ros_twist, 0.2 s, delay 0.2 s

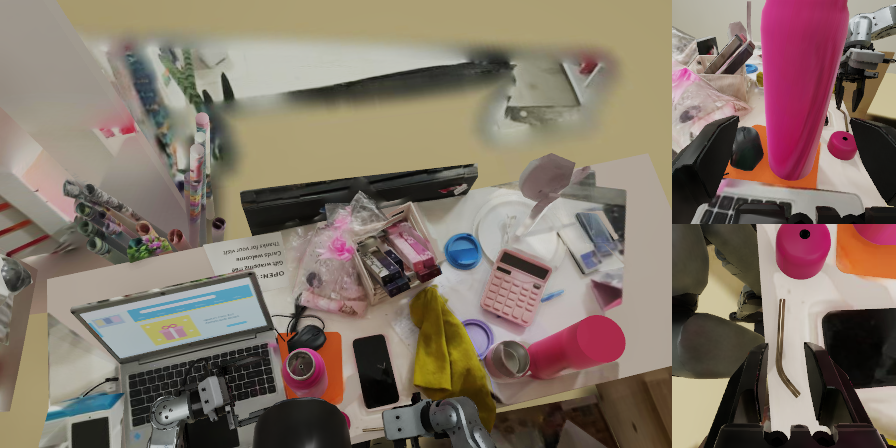R 93 -131 32, -2 62 -79, 100 3 1, 26. L 177 92 146, 22 -97 -10, -98 -22 1, 82. Camera 67 -31 1123, 39 -3 -92, -9 -100 -1

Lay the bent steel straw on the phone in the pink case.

right_twist: {linear: {x: -0.005, y: 0.008, z: -0.011}, angular: {x: 0.00, y: 0.00, z: 0.00}}
right_gripper: {position: 0.025}
left_twist: {linear: {x: 0.000, y: 0.000, z: 0.000}, angular: {x: 0.00, y: 0.00, z: 0.00}}
left_gripper: {position: 0.082}
